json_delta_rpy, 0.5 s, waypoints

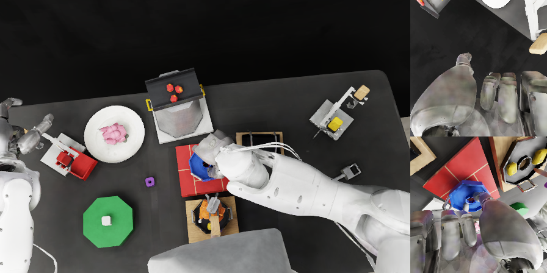R 441 -24 63, -2 4 -100, -97 -24 1, 24, tips -40 -79 197, -39 -110 196, -19 -77 100, 0 -79 94, 19 -84 81. L 580 369 233, 64 -46 -62, 57 82 -2, 74, tips -54 58 200, -53 144 200, -17 76 101, 2 78 95, 21 81 85. Camera 181 25 1073, 32 -5 -95, -16 -99 0

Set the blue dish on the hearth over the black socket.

{"right": {"position": {"x": 0.1, "y": 0.7, "z": -7.9}, "rotation": {"roll": 0.0, "pitch": -0.1, "yaw": 0.3}, "grip": 0.12, "thumb": {"thumb_x": 0.0, "thumb_y": 0.1, "thumb_z": 0.0}}, "left": {"position": {"x": -0.1, "y": 0.7, "z": -0.3}, "rotation": {"roll": -0.4, "pitch": 0.2, "yaw": 0.0}, "grip": 0.81, "thumb": {"thumb_x": 0.3, "thumb_y": 0.7, "thumb_z": 0.0}, "index": {"index_x": 0.5, "index_y": -1.1, "index_z": 0.1}, "ring": {"ring_x": 0.0, "ring_y": 0.0, "ring_z": 0.1}}}
